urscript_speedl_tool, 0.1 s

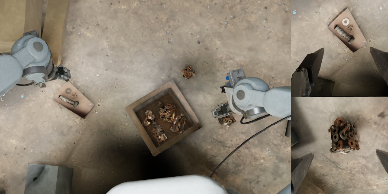R 284 1334 237, 0 100 0, 97 0 24, 92. L -288 1239 318, 0 100 1, 97 0 26, 69. Camera 1450, 0 98 21, 100 0 0

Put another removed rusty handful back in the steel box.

speedl(in_tool([-0.009, 0.000, 0.040, 0.00, 0.00, 0.00]), a=5) # right
rq_move(23) # right
speedl(in_tool([0.000, 0.000, 0.000, 0.00, 0.00, 0.00]), a=5) # left
rq_move(79) # left
